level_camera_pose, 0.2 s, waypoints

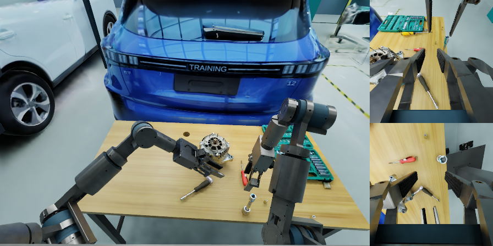R 246 627 349, -3 100 1, -24 0 -97, 66. L 141 613 381, 77 64 -1, -1 -1 -100, 29. Base. Camera 818, 0 68 73, 100 -1 0
R561657337497600501476500403066 L535653345577564499499499400029 B500500500

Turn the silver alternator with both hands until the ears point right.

R562657337497600501476501403068 L535653345577563499499499400028 B520499500
